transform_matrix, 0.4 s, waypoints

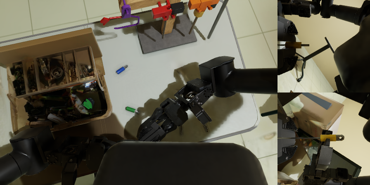R 160 9 82, -48 86 -17, 71 49 51, 3. L 114 19 148, -31 -95 0, -83 27 -50, 15. Camera 156 24 780, 23 -5 -97, -23 -97 0
right matrix: -0.523 0.708 -0.475 0.160 -0.122 0.490 0.863 0.009 0.844 0.509 -0.170 0.082; gripper: 0.003
left matrix: -0.473 -0.826 -0.307 0.114 0.154 0.265 -0.952 0.019 0.867 -0.498 0.001 0.148; gripper: 0.015

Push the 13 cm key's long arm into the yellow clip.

right matrix: -0.523 0.703 -0.483 0.153 -0.136 0.490 0.861 0.008 0.841 0.516 -0.160 0.093; gripper: 0.000
left matrix: -0.474 -0.827 -0.303 0.115 0.143 0.267 -0.953 0.020 0.869 -0.495 -0.008 0.145; gripper: 0.000
